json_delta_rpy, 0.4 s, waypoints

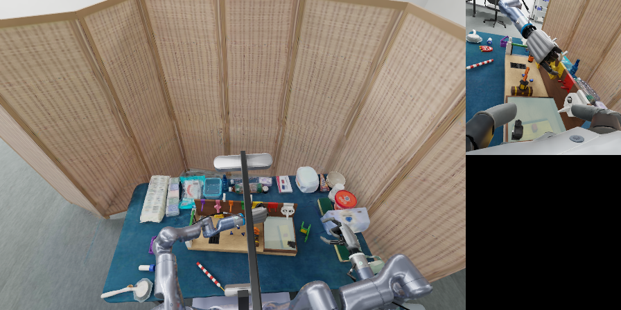R 311 -379 298, 41 87 -27, 90 -34 29, 61, tips -15 88 131, -23 143 135, -28 81 85, -45 82 78, -63 85 73. L 487 -111 192, 70 -9 -71, -12 -99 1, 62, tips -2 83 132, 13 139 149, 16 84 79, 34 90 74, 51 88 66. Camera -105 22 1252, 69 -2 -73, -5 -100 -2

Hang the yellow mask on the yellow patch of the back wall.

{"right": {"rotation": {"roll": -0.1, "pitch": 0.0, "yaw": 0.1}, "grip": 0.65, "thumb": {"thumb_x": 0.0, "thumb_y": 0.1, "thumb_z": -0.1}, "index": {"index_x": 0.0, "index_y": -0.4, "index_z": 0.0}}, "left": {"position": {"x": 8.6, "y": -1.8, "z": -2.2}, "rotation": {"roll": 0.3, "pitch": -0.4, "yaw": -0.4}, "grip": 0.17, "thumb": {"thumb_x": 0.0, "thumb_y": -0.2, "thumb_z": 0.2}, "index": {"index_x": 0.0, "index_y": -0.1, "index_z": 0.0}}}
